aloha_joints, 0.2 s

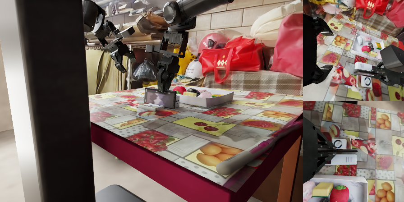R joints -53 -30 95 -108 -38 68 21, 277 -45 73, -13 17 -98, 99 -1 -13, 14. L joints 22 52 -29 -138 -26 51 -31, 315 188 151, 50 -27 -82, -86 -25 -44, 96. Camera -368 -541 203, 74 64 -21, 66 -75 0
[0.383, 0.910, -0.507, -2.412, -0.451, 0.897, -0.542, 0.90, -0.922, -0.517, 1.660, -1.887, -0.661, 1.185, 0.371, 0.13]

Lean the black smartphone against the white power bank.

[0.383, 0.910, -0.507, -2.412, -0.451, 0.897, -0.542, 0.90, -0.949, -0.498, 1.677, -1.821, -0.663, 1.145, 0.466, 0.00]
